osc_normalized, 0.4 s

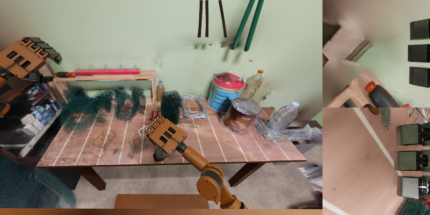R 433 25 14, 2 -5 -100, -100 8 -2, 39, tips -133 -55 129, -138 -98 127, -116 -126 127, -93 -152 114. L 744 620 291, 53 37 -76, 75 21 62, 69, tips -132 54 133, -162 132 128, -137 160 128, -110 183 116. Base. Head 0 43. Camera 84 2 627, 73 0 -68, 0 -100 0

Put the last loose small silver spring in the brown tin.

[0.005, 0.001, -0.054, 0.008, -0.011, -0.004, 0.66, 0.003, -0.022, -0.021, 0.089, 0.080, -0.050, 0.123, 0.114, -0.048, 0.115, 0.114, -0.045, 0.000, 0.000, 0.000, 0.000, 0.000, 0.000, -0.13, 0.000, 0.000, 0.000, 0.000, 0.000, 0.000, 0.000, 0.000, 0.000, 0.000, 0.000, 0.000, 0.000, 0.000, 0.000, 0.000, 0.000]
